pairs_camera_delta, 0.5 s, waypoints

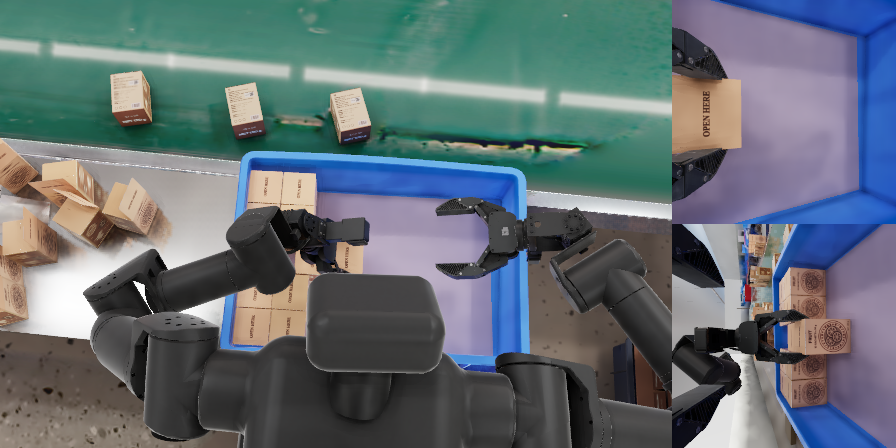R 174 34 1116, -95 5 32, -5 95 -32, 101. L 33 75 1271, 49 30 82, -6 95 -31, 71. Camera 1323, 1 -32 -95

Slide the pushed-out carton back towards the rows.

R: position x=+0 y=+0 z=+0 rotation rx=-0.2 ry=+0.3 rz=+0.1 grip=-1 | L: position x=-20 y=+0 z=+0 rotation rx=-0.4 ry=-0.1 rz=-0.4 grip=-14
